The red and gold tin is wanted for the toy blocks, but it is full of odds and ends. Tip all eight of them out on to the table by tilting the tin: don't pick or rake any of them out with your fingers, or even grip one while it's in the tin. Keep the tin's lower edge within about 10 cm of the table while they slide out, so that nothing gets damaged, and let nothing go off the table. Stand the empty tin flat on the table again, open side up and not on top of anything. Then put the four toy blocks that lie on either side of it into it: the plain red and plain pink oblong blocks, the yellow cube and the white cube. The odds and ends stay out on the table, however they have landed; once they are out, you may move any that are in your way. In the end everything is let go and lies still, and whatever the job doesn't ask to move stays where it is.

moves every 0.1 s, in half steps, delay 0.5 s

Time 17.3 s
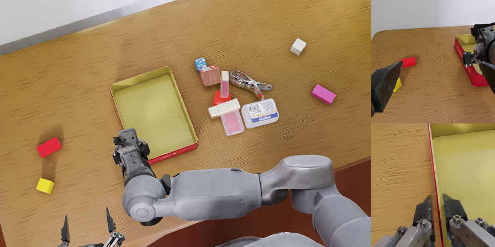C573 R458819338476570567594500534018e567759291 L444773281481529594598501520088e477717129

R503458490
R508440488 Le468494495
R515432490 Le460492495
R529436500500496500500e532502496 L504500499
R539442509498494499500e545502496
R559462520498496499506
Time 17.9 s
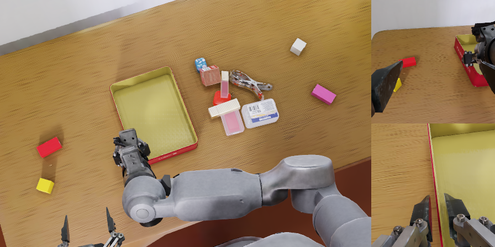C573 R458815336476570567594500534019e568759291 L444773281481529594598501520088e476716129

R563472528498494499506 Le482496499
R564480530497494497500 Le480496499
R563484534499496498500e567484504
R562490538501494498500e570480503
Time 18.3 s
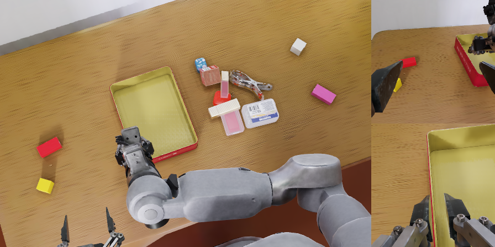C573 R464803335474571566593500537019e573758292 L444773281481529594598501520088e472716128

R567500537497494497505
R569498537497494497505
R566494541499494498506
R566494541499494498500
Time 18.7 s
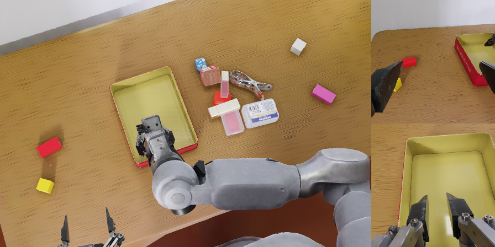C573 R476799340472573563591499541024e587754294 L444773281481529594598501520088e470715128

R567494541499494498505
R567496541499492496500e568434523
R567496541499492496505e566428524
R569494544499492496500 Le490500499
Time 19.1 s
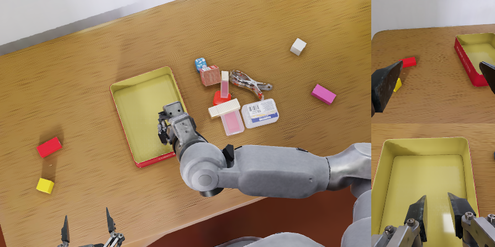C573 R489800347470575559589499546029e601748295 L444773281481529594598501520088e470715128

R568496539497492495505 Le488500499
R568496539497494495500
R569496544499494496506
R569496544499494496500e547432503
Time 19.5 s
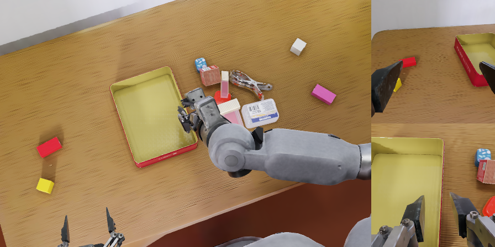C573 R501800354468577555586499551034e615738297 L444773281481529594598501520088e469715128

R571496544499494496506e543430501 L493504502496502499500
R571498542497492495500 L488510507494504500500
R574500541497492495505 L469518516487508503500
R573500543499494496500 L453526520479512502500
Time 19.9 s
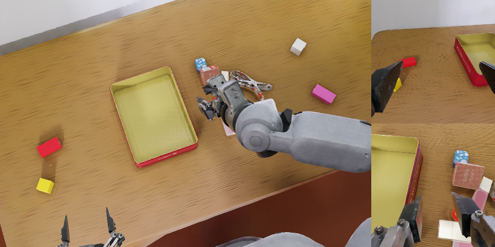C573 R514800360466579551582499557039e626725298 L444773281481529594598501520088e468715128

R572502540497494495505 L441524525476514504492
R570502540497494495500 L439524527476514504492
R571498542497494495505 L436528528476514504490
R572500540497494495500e516460496 L434530528476514504494
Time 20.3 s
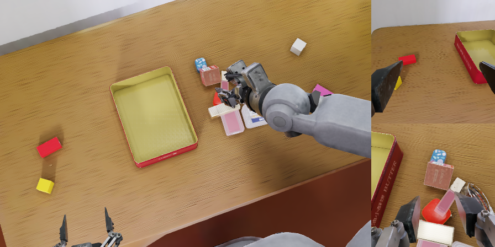C573 R526799367464581546578499563045e634714297 L442776282484535592599500517088e462717129

R573500543497494495505e513462497 L434530528476514504492
R574500541497494495500 L435530526474514503494
R571498542497494495505 L435532526474514503492
R572500540497494495500 L434532528476512504495e379468572
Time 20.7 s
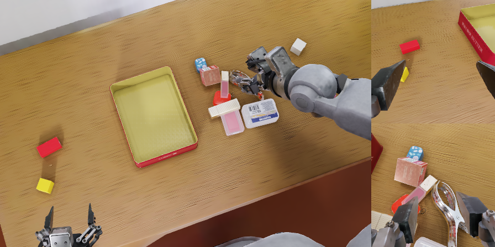C573 R539799374462583542574499568050e639707295 L431783287494553585600503506080e446722136

R571500542499496496505 L442534523477512502494e380452573
R572500540499496496500 L447538519477512502500
R570500540497496497500 L456538517479510500500
R569500542497496497500 L460536518481508501500e429456570
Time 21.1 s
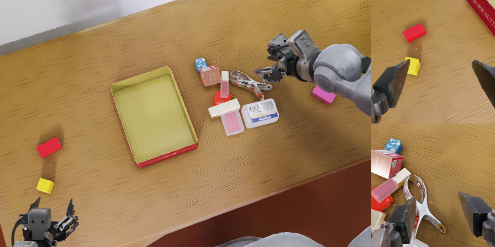C573 R552799381462585537569500572055e641701294 L420790291502568573600504494072e425724147

R569504544499496496500 L469534516483508502500e436456567
R564506540499496498500 L472532513484508504500
R539506525 L488520507491504502500
R533512524499500498505 L492514508496502501500e480486526
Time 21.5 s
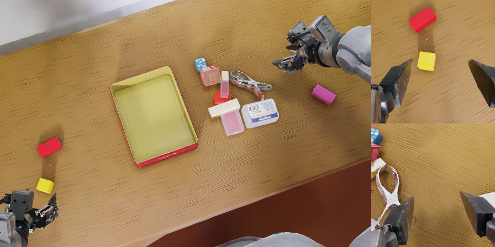C573 R565799387462586533565500576059e642699294 L410797295508579561599502484066e406718162

R525518521499496498505 L495518505494504500500e479484530
R529518524 L490516506493504502500
R522514518500498500500 L495510505
R509516511 L496508505496502499500e489490518
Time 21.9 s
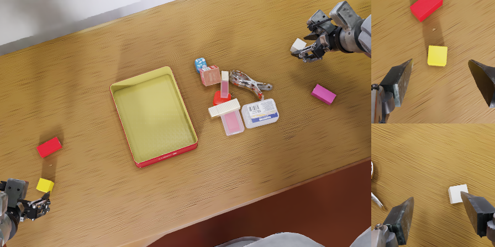C573 R577800394462587531563500578059e641699295 L406803298510585552598502479066e397714172

R504518507 L497508503e484482520
R499518504499498498500e489500516 L495504505
R501518502e489498516 L497504503498500501500
R500512506 L497504503
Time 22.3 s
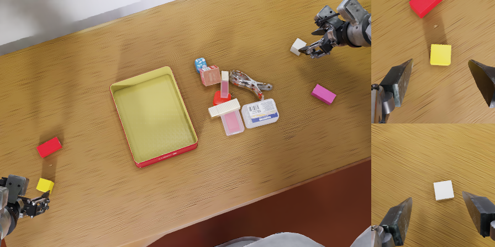C573 R581803398462588529560500580063e639700297 L406806299511587549597501477066e394712177

R500512506 L499502504498502499500e490486514
R499514504 L499504502e488482515
R499512502 L493502504
R502508501 L497500503
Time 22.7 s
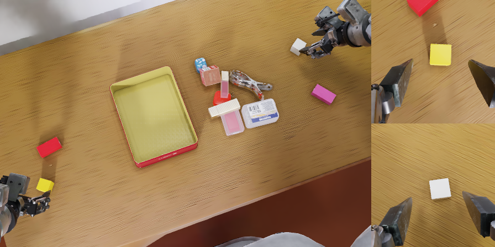C573 R582807399463588528560500580063e637701299 L406808299511588547597500476066e393711179

R502504501 L497498503
hold
hold
hold
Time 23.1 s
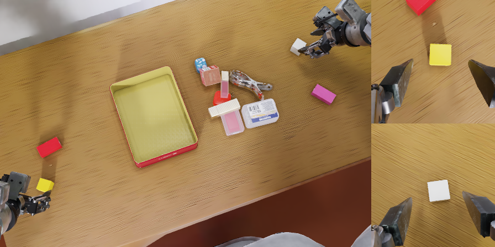C573 R582809399462588528560500580063e636701300 L406809299512588546597499475066e392710181

hold
hold
hold
hold
R495516505498498499500 L503516505499502502494
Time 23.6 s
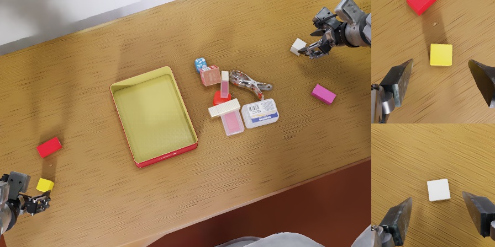C573 R582809399463588528560500580063e635702301 L406809299512588546597499475066e392710181

R487532509498496499500 L506534510499504502494
R483544510500496500489 L509548511498502499488
R485550508500498500489 L505550512500502500490e502526523
R493546504498500499492 L504540509501502498493e498512522
R495534503 L498532506
R499518502500500500464 L499516504500498500464
R502506501500500500464 L500506500500500500465
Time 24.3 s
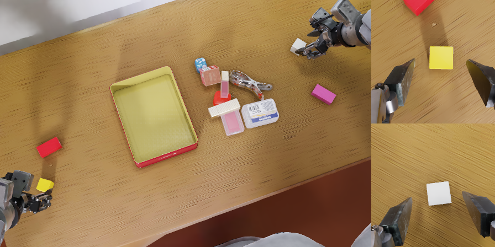C573 R579814401462588527558500581061e633705303 L407814301512588545596500474059e392714183

R502500501500500500474 L500502500500500500474
R500500500500500500488 L500502500500500500487
R500500500500500500487 L500502500500500500487
R500500500500500500487 L499502498500500500487
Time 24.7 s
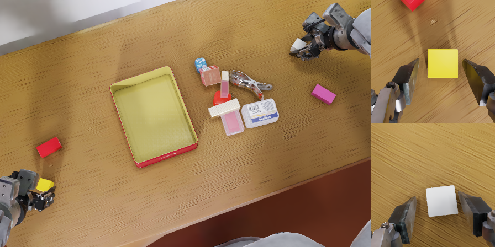C573 R578821402462588527558500582044e629708306 L407821303513588545596500473043e393718186

hold
hold
R500494500 L501496498
R500488500 L501490498
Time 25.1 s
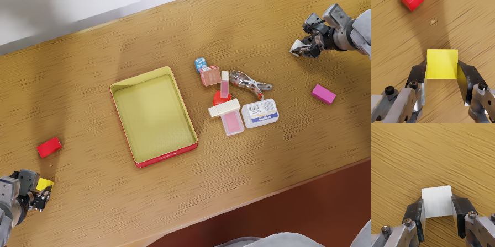C573 R578822402462588527558500581031e629708305 L407821303513588546596500473031e393718186

R500468500 L502470499
R498448501 L502452501e483460502
R488426499 L510434509e482454503
R476416496 L520422516
R480442499 L519450514
R489474503 L506480508
R499494502
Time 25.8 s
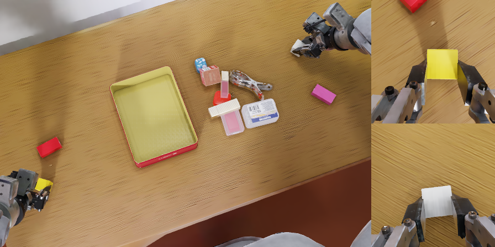C573 R578817401462589526558501581031e631706304 L407816303513588545597499474031e392715186

R501496502
R501496502
R501496502
R501496502
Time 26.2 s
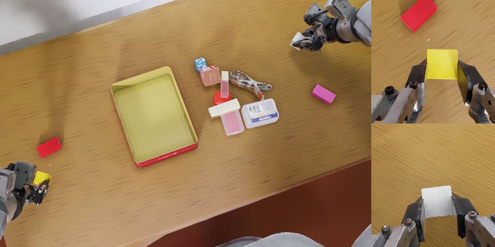C573 R575807400462589527558500582031e634702303 L410806305513588546596500473031e390709186

R501496502
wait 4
R485486494500496500490
R472472490500490500490
R450464484500486500490
R441468480500484500490
R430476475501480502490 Le493484511
R428486474500480500490 Le491480512
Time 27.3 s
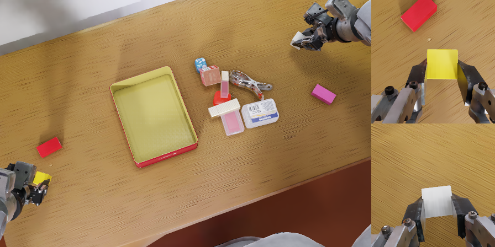C573 R575806400462589526557500582031e634702303 L410806304513588546596500473031e390709186

R427494472500480500490
R423496471499480502490 L501498504
R427500470499478502490 L507492506500502500490
R427502472500476500490 L511486507500504500490
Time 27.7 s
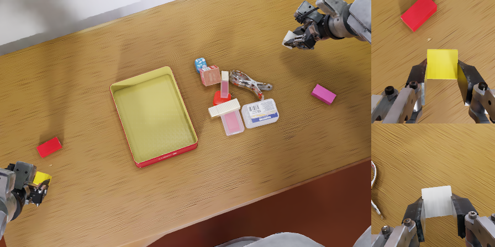C573 R565799397459589523548500588031e634700304 L410806304513588545596499474031e389709186

R427502472500476500490 L531474517502514501490e493490517
R425500471499476502490 L544464522502520501490e491490525
R427502472500478500490 L555464527502526501490
R429502472500478500490 L560474531502528501490
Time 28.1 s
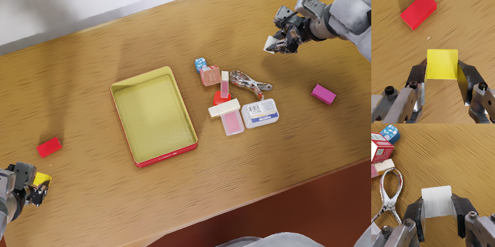C573 R551798392456588517535500594031e630701307 L410806304513589545596500473031e388706188

R427502470498476499490 L566484531500528500490
R429502472500476500490 L564488530500530500490e491502556
R430500475499476502490 L564492532500532500490
R431502473500476500490 L562496531502530501490
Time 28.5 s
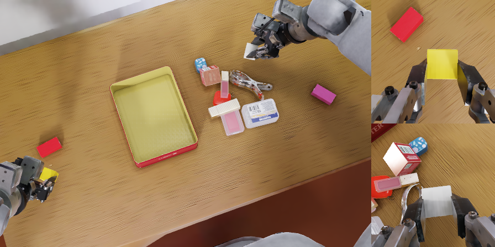C573 R538798387455589510520499598031e625702311 L417800307518588543592500461031e387706192

R432502477500478500490 L562498531502532501490
R429502472500476500490 L562498530500532500490
R432502475500478500490 L561496533500532500490
R431502473500478500490 L562498531502532501490e505500572
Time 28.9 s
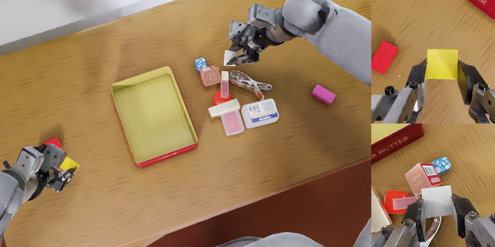C573 R523798381453588501503500600031e618703316 L432798313528589537581499441031e386708202

R431502473500478500490 L562498531502530501490e507496572
R431502473498480499490 L559500529499532502490
R430504475500480500490 L560502531500530500490
R432506475500480500490 L557504532502528501490
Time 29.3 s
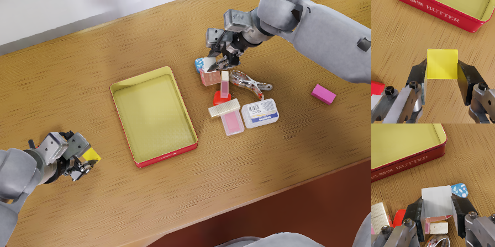C573 R510798376454588494487500599031e609704322 L445798318536588530565499424031e387711214

R435518474500482500490e441524511 L556516530502528501490
R438528477500482500490e438528508 L554524529500526500490
R445544474498486501490 L542542522499520502490
R457556482500490500490 L530552519499516502490
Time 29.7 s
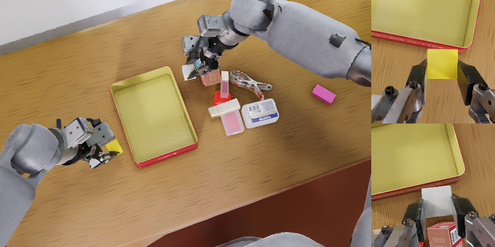C573 R496798372455588487472500596031e598706326 L459798324542588521546499411031e390712229

R480544488 L514536508498508501490
R492540490 L503536503
R495542496 L501540502
R496546493 L504544499
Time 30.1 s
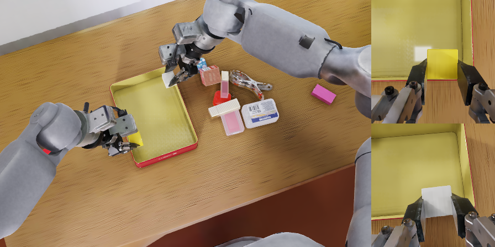C573 R484802367457588482460500592031e587709328 L471803329545588514529500404031e395715241

R496534493 L502530501
R497528495 L499524502
R499524496 L499522502
R502524494 L500520500
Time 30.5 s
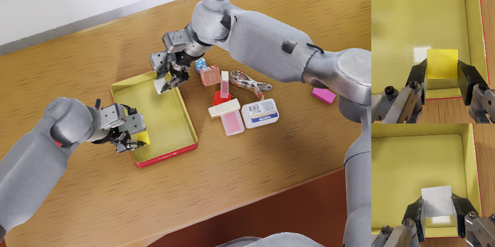C573 R481811366457588481459499591031e581713328 L473811331545588512526500403031e398718246

R499520496 L500516500
R499518496 L500516500
R499518496 L500516500
R500520494 L498516499
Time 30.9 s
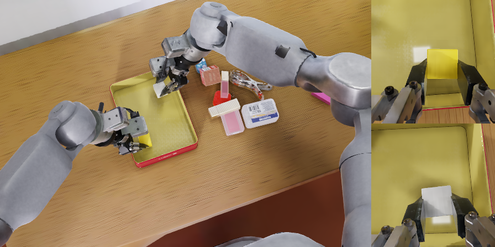C573 R480816366457588481459500591031e579715327 L474816331545588511526499403031e400720247

R500516494 L498512499
R500510494498498499515 L500506500502502501515
R499506496498498499515 L502502501502502501515
R499504496500500500512 L500502500500502500512
